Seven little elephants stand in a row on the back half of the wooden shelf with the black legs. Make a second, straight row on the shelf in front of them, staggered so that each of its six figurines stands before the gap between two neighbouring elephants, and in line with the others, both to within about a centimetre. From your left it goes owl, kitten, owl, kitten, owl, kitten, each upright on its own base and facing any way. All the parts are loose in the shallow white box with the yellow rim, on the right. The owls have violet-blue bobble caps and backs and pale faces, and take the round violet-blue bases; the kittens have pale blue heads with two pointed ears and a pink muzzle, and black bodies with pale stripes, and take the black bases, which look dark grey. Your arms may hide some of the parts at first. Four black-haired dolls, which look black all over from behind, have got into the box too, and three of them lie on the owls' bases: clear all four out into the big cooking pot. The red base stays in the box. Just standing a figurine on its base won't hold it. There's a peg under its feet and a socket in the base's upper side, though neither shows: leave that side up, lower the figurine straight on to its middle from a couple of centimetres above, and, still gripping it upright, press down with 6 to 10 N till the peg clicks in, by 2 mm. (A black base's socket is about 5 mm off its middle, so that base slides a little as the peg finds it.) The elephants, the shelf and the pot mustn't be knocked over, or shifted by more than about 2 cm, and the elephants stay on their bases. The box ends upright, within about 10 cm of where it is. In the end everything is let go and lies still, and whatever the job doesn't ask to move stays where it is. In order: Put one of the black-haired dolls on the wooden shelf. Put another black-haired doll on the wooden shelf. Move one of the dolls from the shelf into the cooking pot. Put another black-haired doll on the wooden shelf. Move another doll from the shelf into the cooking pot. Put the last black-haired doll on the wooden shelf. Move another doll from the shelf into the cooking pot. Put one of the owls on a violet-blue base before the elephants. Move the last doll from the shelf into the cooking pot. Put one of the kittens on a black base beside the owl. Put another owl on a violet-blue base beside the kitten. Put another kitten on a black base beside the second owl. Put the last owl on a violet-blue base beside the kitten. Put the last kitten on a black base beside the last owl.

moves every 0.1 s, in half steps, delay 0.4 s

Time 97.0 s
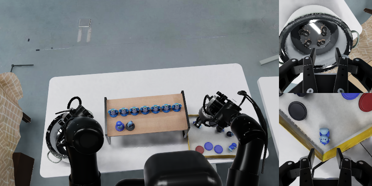C564 R567799352490599505563502578048e581691303 L412771326474596502435484426044e453659296

R498512502
R500508498
R500504498
hold
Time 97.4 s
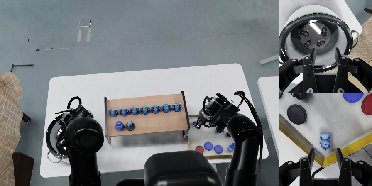C564 R568802352492600505563502578048e579693304 L412771326474596502435484426044e453659296

hold
hold
hold
R500518500
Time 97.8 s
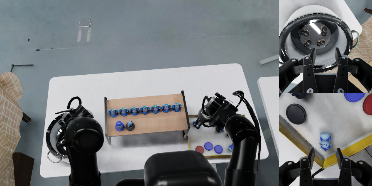C564 R568804352492600504563502578048e578695305 L412771326474596502435484426044e453659296

R498538500
R496548498
R496548498
R496536498
R496526498
R496514500500500502464
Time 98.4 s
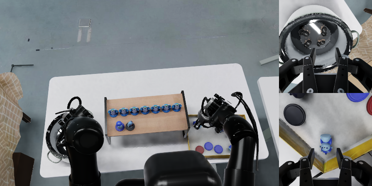C564 R568808352492600504563502578048e577699305 L412771326474596502435484426044e453659296

R496506500500500500464
R496500500500500500477
R496498502500500500483
R496500502500500500483
